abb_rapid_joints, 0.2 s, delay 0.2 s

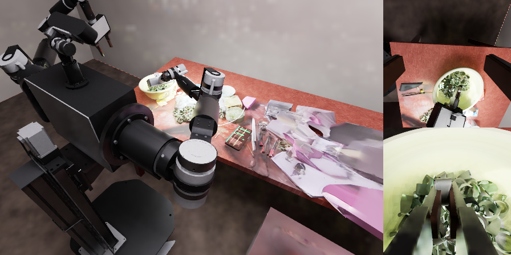R joints -14 115 2 -39 68 34 10, 576 246 88, 41 67 -62, 86 -51 1, 6. L joints -15 48 -23 -99 84 -117 21, 426 455 314, 21 3 -98, 96 19 21, 74. Camera -273 -624 872, 58 41 -70, 58 -82 0
T_ROB_R: MoveAbsJ [-14.0,115.3,2.2,-38.8,68.1,33.7,9.5], vmax, fine, tool0;
T_ROB_R: g_MoveTo 6.2;
T_ROB_L: MoveAbsJ [-15.4,47.6,-23.3,-98.5,84.4,-116.5,21.2], vmax, fine, tool0;
T_ROB_L: g_MoveTo 73.8;

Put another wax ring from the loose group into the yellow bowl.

T_ROB_R: MoveAbsJ [-15.4,115.4,4.1,-38.0,67.1,33.7,8.0], vmax, fine, tool0;
T_ROB_R: g_MoveTo 19.9;
T_ROB_L: g_MoveTo 73.5;
